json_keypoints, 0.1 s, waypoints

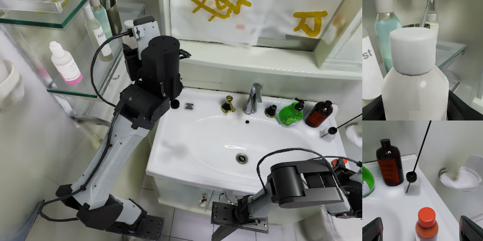R 113 -588 168, 82 -54 -22, -55 -83 -1, 69. L 329 120 550, 89 46 -2, 46 -89 -4, 46. Camera -144 29 881, 57 -3 -82, -7 -100 -1
{"right": {"points": [15.5, -523.4, 193.9, 138.0, -550.5, 168.3, 88.6, -625.1, 167.1]}, "left": {"points": [222.8, 64.9, 551.9, 344.6, 90.7, 548.2, 314.0, 149.7, 550.9]}}

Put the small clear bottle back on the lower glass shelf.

{"right": {"points": [15.4, -522.6, 193.0, 138.3, -549.0, 167.7, 88.8, -624.4, 167.1]}, "left": {"points": [203.3, 81.6, 558.7, 322.0, 113.5, 557.0, 297.4, 160.6, 557.9]}}
